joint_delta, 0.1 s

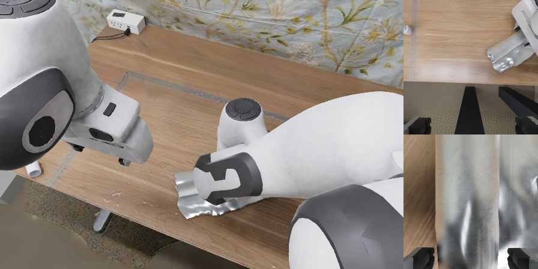R joints 19 38 10 -118 -14 155 142, 503 37 34, 0 0 -100, -85 -53 0, 68. L joints 0 -38 -1 -159 -1 120 45, 326 246 320, -2 -1 -100, 1 -100 1, 78. Camera 146 -5 773, 51 18 -84, 33 -94 0

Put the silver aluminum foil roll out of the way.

R501503500504500499500493
